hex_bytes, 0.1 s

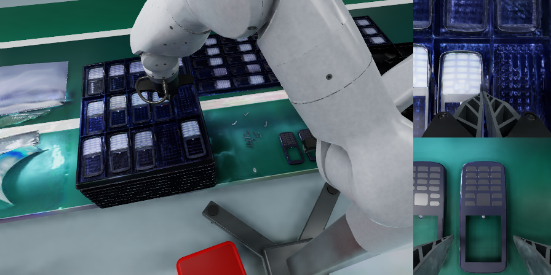R 342 745 452, -4 97 25, 98 0 17, 65. L -112 593 527, -6 96 26, 98 1 20, 1. Camera 762, -1 83 56, 100 1 0

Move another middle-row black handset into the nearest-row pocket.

81680979080080080032A80D7F97C2800800800FFF
